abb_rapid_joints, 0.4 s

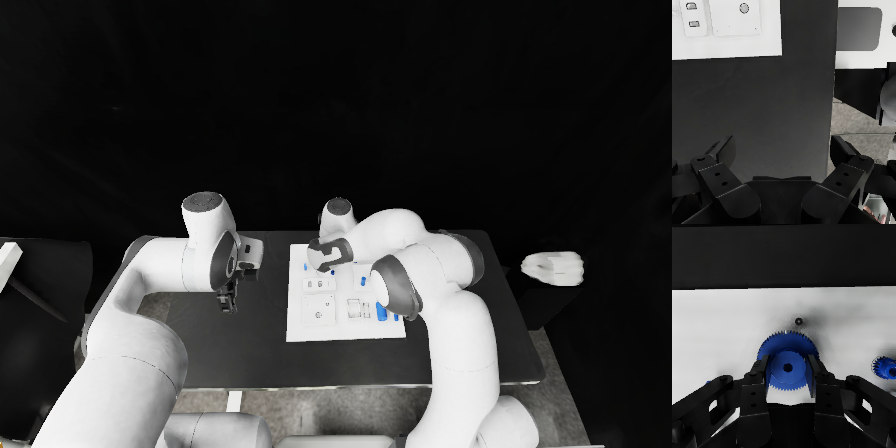R joints 17 37 5 -107 -6 156 -20, 636 10 52, 20 8 -98, 3 -100 -8, 31. L joints 0 -40 -1 -153 0 112 45, 331 247 307, -2 1 -100, -100 1 2, 85. Camera -111 21 1093, 65 -3 -76, -2 -100 2
T_ROB_R: MoveAbsJ [17.1,37.0,4.8,-107.0,-6.4,156.0,-20.0], vmax, fine, tool0;
T_ROB_R: g_MoveTo 31.2;
T_ROB_L: MoveAbsJ [-0.2,-39.9,-0.9,-152.5,0.0,111.9,44.9], vmax, fine, tool0;
T_ROB_L: g_MoveTo 84.9;

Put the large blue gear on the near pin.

T_ROB_R: MoveAbsJ [16.8,39.7,5.4,-100.6,-5.9,146.7,-20.6], vmax, fine, tool0;
T_ROB_R: g_MoveTo 0.1;
